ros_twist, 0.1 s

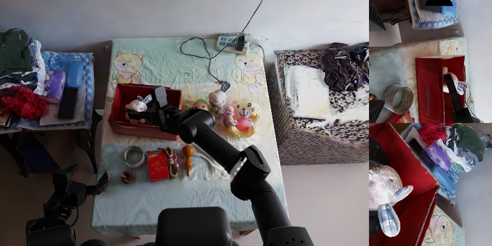R 638 191 93, 49 68 -54, 61 -71 -34, 65. L 370 332 134, 76 -25 -60, -29 -96 3, 108. Camera -3 18 1280, 43 -2 -90, -4 -100 1

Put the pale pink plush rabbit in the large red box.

right_twist: {linear: {x: 0.000, y: 0.000, z: 0.000}, angular: {x: 0.00, y: 0.00, z: 0.00}}
right_gripper: {position: 0.062}
left_twist: {linear: {x: 0.000, y: 0.000, z: 0.000}, angular: {x: 0.00, y: 0.00, z: 0.00}}
left_gripper: {position: 0.108}
